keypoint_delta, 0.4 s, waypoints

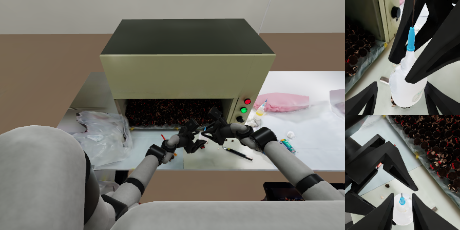R 136 587 461, -71 58 41, 50 1 87, 22. L 125 630 465, 85 34 40, 43 0 -90, 57. Base. Camera 717, 0 72 69, 100 1 0

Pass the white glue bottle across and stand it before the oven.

R499500501502501504495501494 L503502498492499518508500484 B500500500
